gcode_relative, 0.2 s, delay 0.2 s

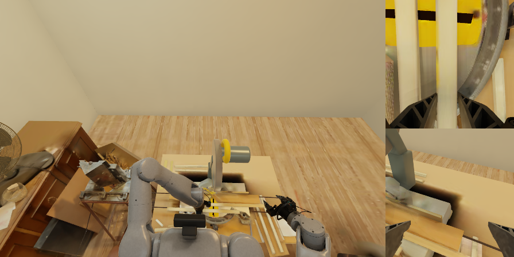R 249 -419 299, 76 25 -60, 33 -94 2, 78. L 242 -41 86, 0 -15 -99, -100 1 0, 19. Camera -80 -26 1239, 66 4 -75, 3 -100 -2

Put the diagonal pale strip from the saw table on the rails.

T2 G91 G1 X-0.1 Y1.6 Z9.7 A0.0 B0.0 C0.0 S0.0
